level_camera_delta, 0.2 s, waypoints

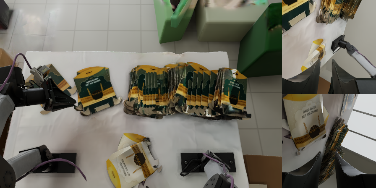R 4 768 -75, -51 51 70, -30 -86 41, 23. L -240 742 238, 81 50 30, 47 -86 19, 20. Camera 898, 2 94 34, 100 -2 0

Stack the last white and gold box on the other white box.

done
